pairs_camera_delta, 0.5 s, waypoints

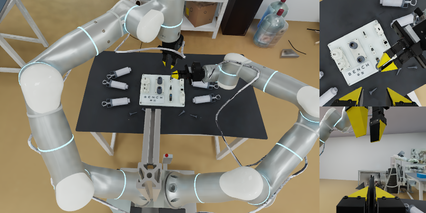R 78 -176 1015, -98 6 -16, -14 -86 49, 6. L 48 -212 926, -1 49 87, 85 46 -24, 30. Camera 1034, 3 -49 -87

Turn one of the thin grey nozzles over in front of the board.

R: position x=-1 y=-6 z=+0 rotation rx=-0.3 ry=-3.7 rz=+1.8 grip=-6 | L: position x=+8 y=+4 z=+3 rotation rx=+0.0 ry=-0.2 rz=+0.6 grip=-1
